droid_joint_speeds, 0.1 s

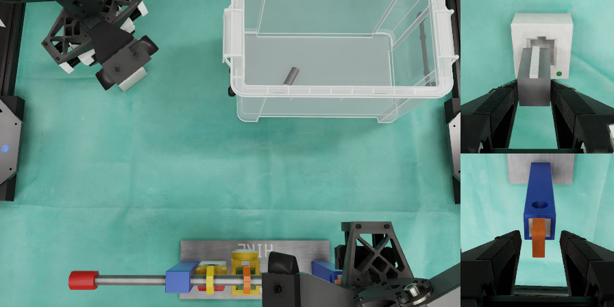R joints 31 7 6 1 78 31, -202 -144 185, -1 0 -100, 100 1 -1, 29. L joints 30 -2 35 1 54 79, 157 203 89, 3 -2 -100, -64 76 -3, 23. Camera -132 2 687, 19 1 -98, 1 -100 -1

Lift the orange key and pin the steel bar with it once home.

[0.01, -0.01, 0.00, 0.00, 0.01, 0.01, 0.57, -0.01, 0.00, 0.01, 0.00, -0.01, -0.01, 0.81]
